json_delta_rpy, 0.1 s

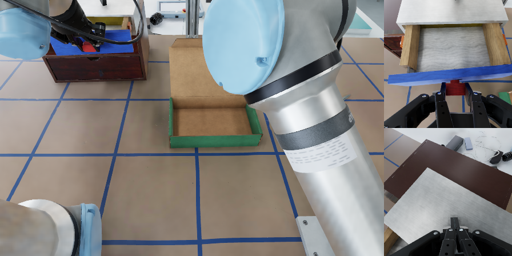R 693 284 284, 39 28 -88, 58 -82 0, 0. L 499 288 240, 52 1 -86, 1 -100 -1, 36. Camera -78 32 577, 65 -3 -76, -2 -100 2

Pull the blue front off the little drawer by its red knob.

{"right": {"position": {"x": 3.8, "y": -0.2, "z": -1.0}, "rotation": {"roll": -0.1, "pitch": 0.1, "yaw": -0.1}}, "left": {"position": {"x": 4.0, "y": -0.1, "z": -0.9}, "rotation": {"roll": -0.1, "pitch": 0.0, "yaw": -0.5}, "grip": 0.00}}
